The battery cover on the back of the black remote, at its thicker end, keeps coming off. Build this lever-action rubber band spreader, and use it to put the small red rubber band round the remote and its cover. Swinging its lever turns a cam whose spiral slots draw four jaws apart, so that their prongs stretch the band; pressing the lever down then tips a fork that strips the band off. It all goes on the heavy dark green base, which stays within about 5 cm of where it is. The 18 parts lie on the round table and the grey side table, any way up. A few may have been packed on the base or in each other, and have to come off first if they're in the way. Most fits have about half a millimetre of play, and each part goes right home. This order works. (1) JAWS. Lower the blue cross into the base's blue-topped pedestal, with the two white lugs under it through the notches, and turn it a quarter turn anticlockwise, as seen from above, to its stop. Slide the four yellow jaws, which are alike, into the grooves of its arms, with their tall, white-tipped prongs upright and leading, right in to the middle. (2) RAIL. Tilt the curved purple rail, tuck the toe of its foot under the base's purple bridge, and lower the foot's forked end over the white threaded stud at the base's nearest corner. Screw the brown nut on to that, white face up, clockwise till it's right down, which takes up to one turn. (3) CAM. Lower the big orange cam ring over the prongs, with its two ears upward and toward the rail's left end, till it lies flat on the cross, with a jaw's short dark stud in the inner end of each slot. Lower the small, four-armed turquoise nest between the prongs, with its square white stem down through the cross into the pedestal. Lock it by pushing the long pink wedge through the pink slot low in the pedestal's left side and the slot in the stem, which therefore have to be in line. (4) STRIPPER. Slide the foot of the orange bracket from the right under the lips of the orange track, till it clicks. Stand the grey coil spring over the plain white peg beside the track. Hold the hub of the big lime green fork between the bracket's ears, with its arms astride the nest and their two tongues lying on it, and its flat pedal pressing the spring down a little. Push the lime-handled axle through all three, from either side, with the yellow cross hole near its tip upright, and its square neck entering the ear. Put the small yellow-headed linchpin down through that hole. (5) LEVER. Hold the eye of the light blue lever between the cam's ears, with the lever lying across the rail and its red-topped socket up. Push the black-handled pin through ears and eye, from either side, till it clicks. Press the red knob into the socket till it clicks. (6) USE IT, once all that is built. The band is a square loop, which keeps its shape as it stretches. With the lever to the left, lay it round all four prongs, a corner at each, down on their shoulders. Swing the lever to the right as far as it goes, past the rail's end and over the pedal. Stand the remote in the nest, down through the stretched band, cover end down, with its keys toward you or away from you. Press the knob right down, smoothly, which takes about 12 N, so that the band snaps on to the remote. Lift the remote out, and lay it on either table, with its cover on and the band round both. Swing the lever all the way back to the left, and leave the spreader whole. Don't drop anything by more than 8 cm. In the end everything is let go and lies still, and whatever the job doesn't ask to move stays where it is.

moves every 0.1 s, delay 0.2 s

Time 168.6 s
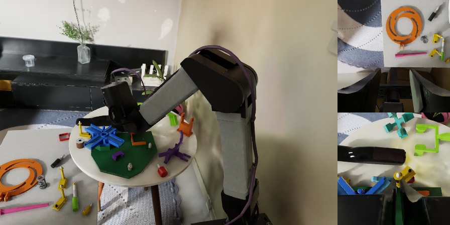C533 R474619421480535592597492524006 L394584368492591541598501518047

R495493500502500503495
R499497501
hold
hold
R502501500
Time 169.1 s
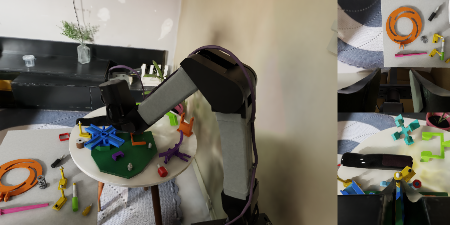C533 R471616421477531592597496525006 L394584368492591541598501518047

R502501500
R502501500
R502501500
R502501500
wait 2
R502501500
R502504500
R503507501500500500495
R503508501
R504511500
R505514499500499499495
R506515499
R506514499
R505510499
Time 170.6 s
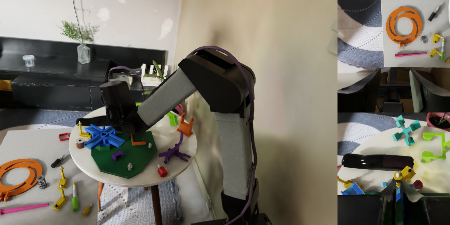C533 R470617422477530593597497525006 L394584368492591541598501518047

R504508499
R505508498
R503507498
R501505499
R500502500
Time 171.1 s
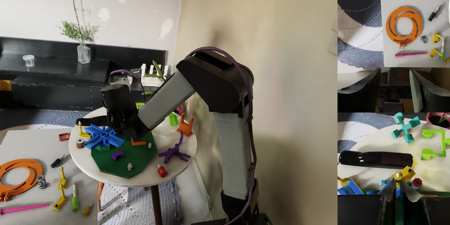C533 R471618421477530593597496525006 L394584368492591541598501518047

hold
hold
hold
hold
hold
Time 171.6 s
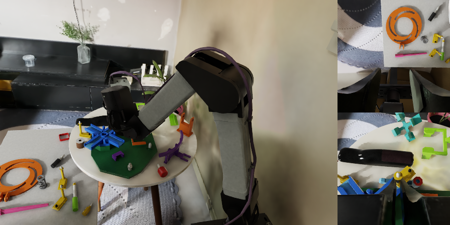C533 R471619421476530592596496527006 L394584368492591541598501518047

R501502501
R501504500
R501506500
R501508500
R500507500
R500506500
R500503500
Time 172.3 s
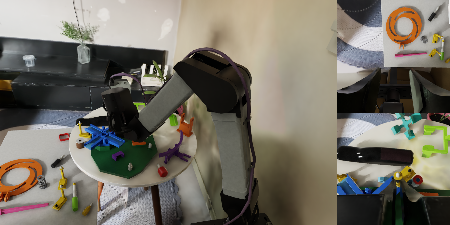C533 R472622421476531592596495527006 L394584368492591541598501518047

R500502500
R500503500
R501503500
R501503500
R501503500
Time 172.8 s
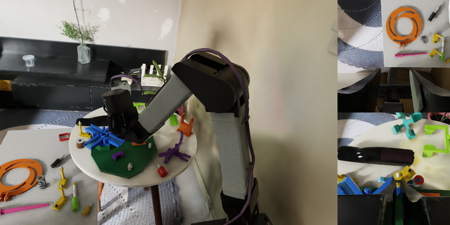C533 R471622421476530592596496527006 L394584368492591541598501518047

R501503500
R501502500
R501502499
R501502499
R501502499
R501502500
R501502500
R501503499
R501504499
R501504499
R501504499
R501504499
R501504499
R501504499
R502504499
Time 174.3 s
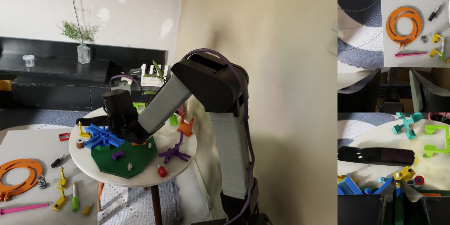C533 R471622421475529592596497527006 L394584368492591541598501518047

R502504499
R502504499
R502504499
R502504499
R502504499
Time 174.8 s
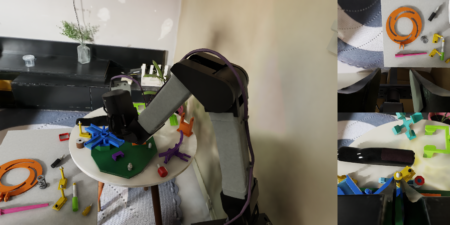C533 R471622421475529592596497527006 L394584368492591541598501518047

R502504499
R502504499
R502503499
R502502499
R502502499
R502502499
R502502499
R502502499
R502502499
R502502499
R502502499
R502501499
R502501499
hold
R502501499
R502501499
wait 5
R500501498
R500502496
R499502495
R499503493
R498503493
R497503490
R496503491
R495503492
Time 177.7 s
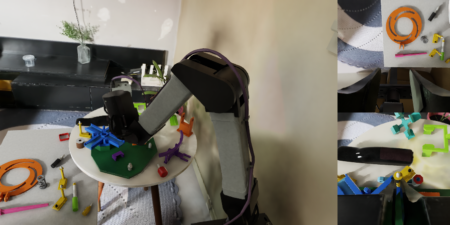C533 R472622420476529593597497526006 L394584368492591541598501518047

R494503493
R494503493
R494503493
R494503493
R494503493498497500495
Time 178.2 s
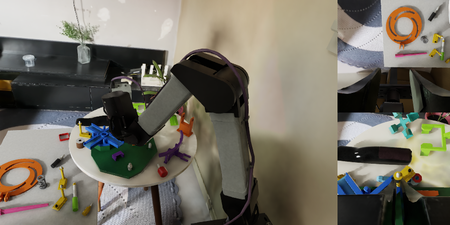C533 R472622420478528593597496524006 L394584368492591541598501518047

R494503494498497500495
R494502495498497501495
R494502495499497500495
R494502495499497500495
R494502495499497500495
R494502495499497500495
R494502496499497500495
R495502496499497500495
R495502496499497500495
R495502496499497500495
R495502496499497500495
R495502496499497500495
R495502496499497500495
R495502496499497500495
R495502496499497500495
R495502496499497500495
R498501500499498500495
R501500502499499500495
R503499504
R505499506500500500495
R504499506
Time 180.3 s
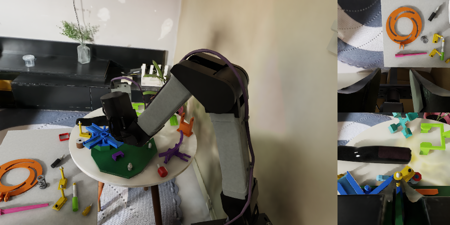C533 R473622419479528594597496523006 L394584368492591541598501518047

R502495505499503500495
R500492504498505500495
R500492504498505500495
R501492504500504500495
R500492504501503501495
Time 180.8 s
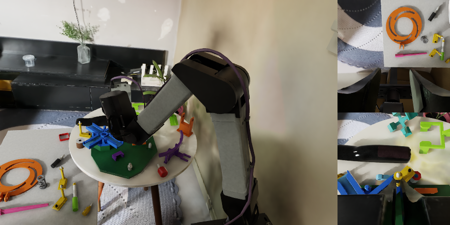C533 R473622419481530593597495522006 L394584368492591541598501518047

R500492504
R500492504
R499492505
R499492505
R499492504
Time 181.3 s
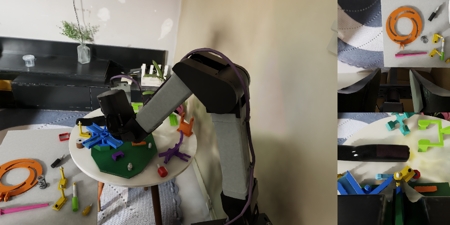C533 R473622419483532593598495520006 L394584368492591541598501518047

R499492504
R499492504
R499492504
R499492504
R499493504
R499493504
R499493504
R499493503
R499494503
R499494503
R499494502
R498494502
R498495502
R499495502
R499495502
R498495501
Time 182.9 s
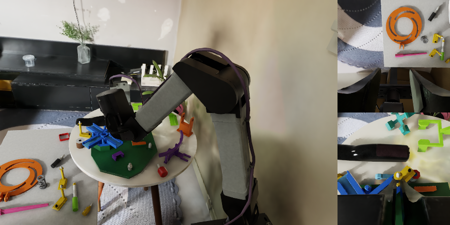C533 R473622419483532593598494520006 L394584368492591541598501518047

R498495501
R498495502
R499495502
R499495501
R499496501
R499496501
R499496501
R499496501
R499496501
R499496501
R499496501
R499497501
R499498501
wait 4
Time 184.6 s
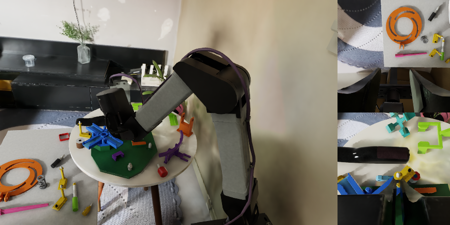C533 R473621419483531594598495520006 L394584368492591541598501518047

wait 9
R500502499
R500504499
R500506499
R501508499
R502508499
R503510499
R503511498
R503511498498500497495
R503511498498500497495
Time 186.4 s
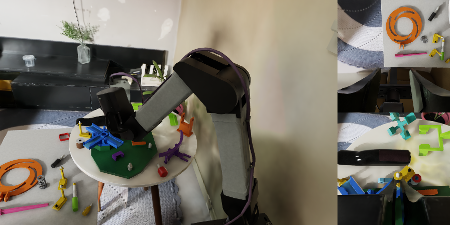C533 R472620420482529594598497520006 L394584368492591541598501518047

R504512498498500497495
R503511498498500497495
R503511498498500497495
R503511498498500497495
R503511498498500497495
R503510498499500497495
R503508498
R503508498
R503508499
R504508499
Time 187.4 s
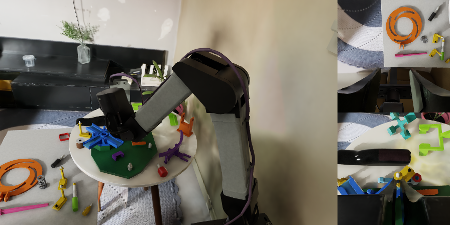C533 R472620420482529594598497519006 L394584368492591541598501518047

R504508498
R503508497498499497495
R503507498498499497495
R503507498498499497495
R503507497498499497495
